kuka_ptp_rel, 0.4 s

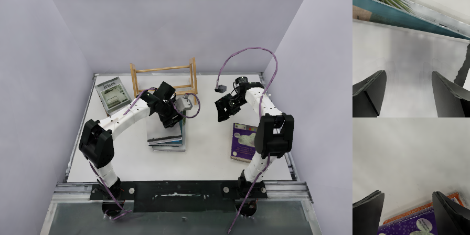R joints 2 102 82 -57 -27 -34, 345 -236 122, 18 45 -88, 64 -73 -24, 57. L joints -39 101 85 -46 13 30, 309 35 150, 22 -46 -86, -94 -33 -7, 58. Camera -171 8 956, 52 0 -85, -1 -100 0

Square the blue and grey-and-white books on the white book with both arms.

R: PTP_REL {A1 13.97, A2 0.66, A3 1.72, A4 4.92, A5 -6.59, A6 -7.71}
R: GRIP(58.2)
L: PTP_REL {A1 24.00, A2 2.48, A3 2.07, A4 -15.37, A5 16.20, A6 32.43}
L: GRIP(58.4)
